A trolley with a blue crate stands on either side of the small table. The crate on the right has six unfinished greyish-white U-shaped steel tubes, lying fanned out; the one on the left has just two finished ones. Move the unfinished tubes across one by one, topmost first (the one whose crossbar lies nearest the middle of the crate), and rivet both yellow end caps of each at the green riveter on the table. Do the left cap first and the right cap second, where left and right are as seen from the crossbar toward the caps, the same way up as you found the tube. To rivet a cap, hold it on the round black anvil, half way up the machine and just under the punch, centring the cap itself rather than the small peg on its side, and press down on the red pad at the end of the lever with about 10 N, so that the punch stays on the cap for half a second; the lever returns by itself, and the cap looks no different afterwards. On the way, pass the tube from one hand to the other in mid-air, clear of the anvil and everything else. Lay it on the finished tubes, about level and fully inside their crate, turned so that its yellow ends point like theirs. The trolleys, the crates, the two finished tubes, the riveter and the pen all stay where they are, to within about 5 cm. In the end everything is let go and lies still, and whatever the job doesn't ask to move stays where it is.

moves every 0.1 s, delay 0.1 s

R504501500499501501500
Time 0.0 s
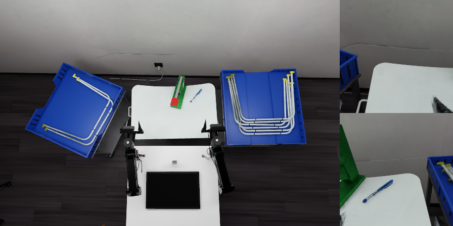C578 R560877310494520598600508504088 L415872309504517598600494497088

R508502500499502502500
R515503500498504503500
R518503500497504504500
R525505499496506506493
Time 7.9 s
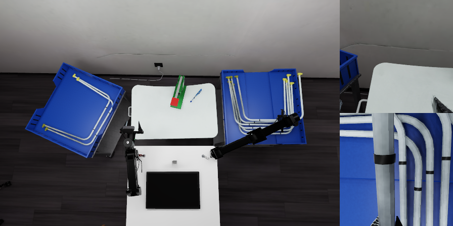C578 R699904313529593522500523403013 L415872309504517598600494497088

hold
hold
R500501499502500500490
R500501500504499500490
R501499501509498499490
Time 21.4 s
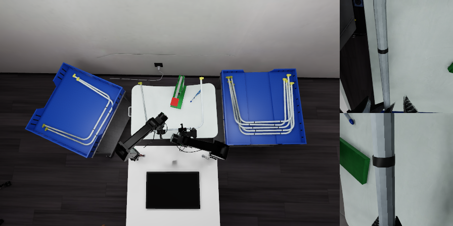C578 R506896298499579561506561421013 L472878297524597501495500600033

R506492509507504498490
R505493507506504499490
R503495505504502499490
R501497502
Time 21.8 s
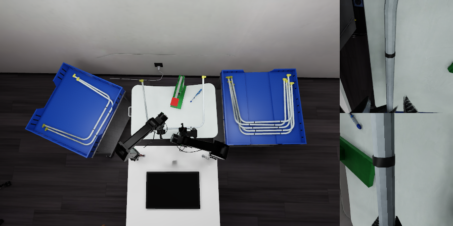C578 R507895299502576565505565424013 L472878297524597501495500600033

R501498501
hold
hold
hold
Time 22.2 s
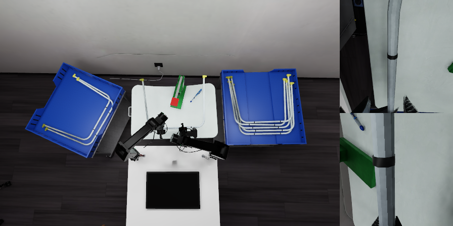C578 R507894300503575566504565425013 L472878297524597501495500600033

hold
L503507501
L505513501499500500500
L510525503498500499500
L513533503498500498500
L513534503
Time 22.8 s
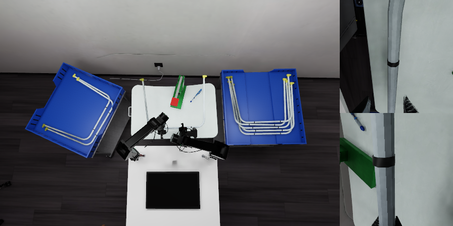C578 R507894300503575566505566425013 L474885297524597499495503600033

L513529503500500497500
L510521503
L508515503
L505508502500500499467
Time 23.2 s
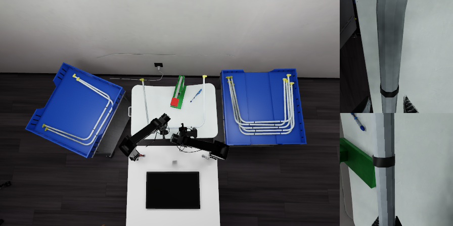C578 R507894300503575566504566425013 L477895297526597498495504600033

L503504501500500500467
L501501501500500500481
L501501501500500500488
L501501500500500500488
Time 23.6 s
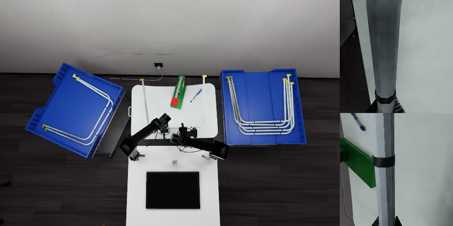C578 R508894300503575566505565425013 L478896297526597497495504600013

L501501500500500500489
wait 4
R499500501501501501522
R499500501501501501522
R499501499500500501517
R500505495496499500500 L500499502
R500505495496499499500 L501499502
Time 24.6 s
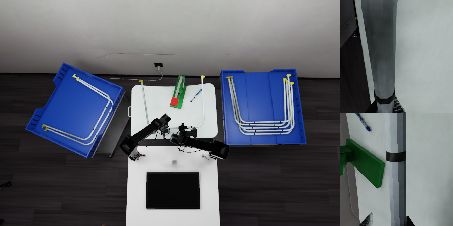C578 R507893301503573568502568427033 L478897297526597497495505600013

R500505495496499499500 L501498502
R501505496497499499500 L501498502
R501499492 L501499502
R501493489 L501499502
